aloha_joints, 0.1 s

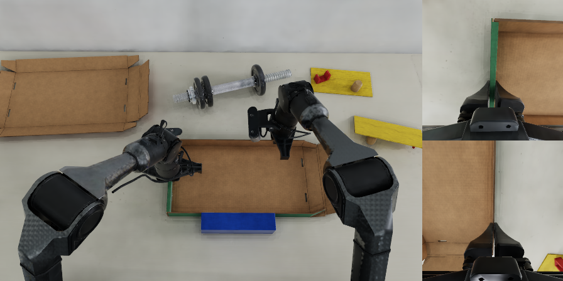R joints 16 127 -95 1 62 -75, 418 -182 43, 0 -1 -100, 100 2 0, 2. L joints -34 117 -71 2 48 -35, 314 101 23, 2 1 -100, 2 -100 -1, 8. Camera 11 0 909, 42 0 -91, 2 -100 1
[-0.596, 2.047, -1.244, 0.036, 0.839, -0.619, 0.08, 0.279, 2.208, -1.650, 0.018, 1.081, -1.317, 0.03]

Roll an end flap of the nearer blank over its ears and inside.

[-0.596, 2.049, -1.251, 0.030, 0.822, -0.608, 0.00, 0.277, 2.208, -1.650, 0.017, 1.078, -1.318, 0.20]
